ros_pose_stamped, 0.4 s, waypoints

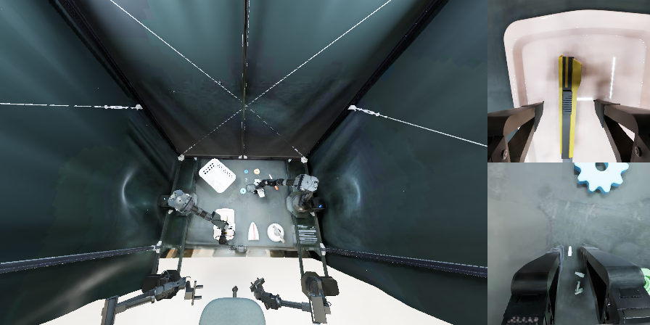R 100 -101 12, -11 43 -89, 97 25 1, 16. L -176 118 16, 0 -1 -100, 2 100 -1, 54. Camera -241 1 1259, 45 -1 -89, 1 -100 2
right_pose: {position: {x: 0.0999, y: -0.1007, z: 0.0120}, orientation: {x: -0.596, y: -0.769, z: -0.143, w: 0.180}}
right_gripper: {position: 0.0164}
left_pose: {position: {x: -0.1755, y: 0.1185, z: 0.0156}, orientation: {x: -0.009, y: -1.000, z: 0.003, w: 0.002}}
left_gripper: {position: 0.0539}

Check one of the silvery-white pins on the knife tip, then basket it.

right_pose: {position: {x: 0.0953, y: -0.1102, z: 0.0010}, orientation: {x: -0.596, y: -0.772, z: -0.131, w: 0.176}}
right_gripper: {position: 0.0157}
left_pose: {position: {x: -0.1746, y: 0.1232, z: 0.0005}, orientation: {x: -0.008, y: -1.000, z: -0.008, w: -0.005}}
left_gripper: {position: 0.0533}
